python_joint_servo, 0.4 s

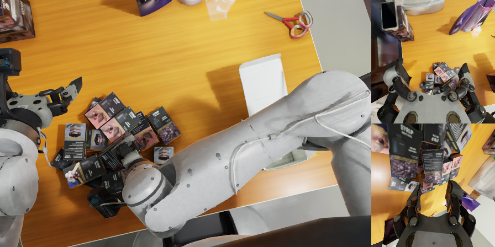R joints -3 -90 -16 -105 -48 -2 77, 307 134 129, 45 25 -86, 76 40 52, 63. L joints 70 -54 -86 -135 56 22 -81, 454 242 303, 78 -12 -61, -15 -99 1, 121. Camera 220 19 881, 17 -3 -98, -20 -98 0
right.servo_j([-0.061, -1.570, -0.276, -1.839, -0.842, -0.028, 1.350])
right.gripper.move(0.063)
left.servo_j([1.224, -0.936, -1.497, -2.348, 0.973, 0.391, -1.417])
left.gripper.move(0.121)

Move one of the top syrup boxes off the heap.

right.servo_j([-0.097, -1.616, -0.351, -1.681, -0.879, -0.038, 1.231])
left.servo_j([1.216, -0.861, -1.470, -2.348, 0.919, 0.446, -1.373])
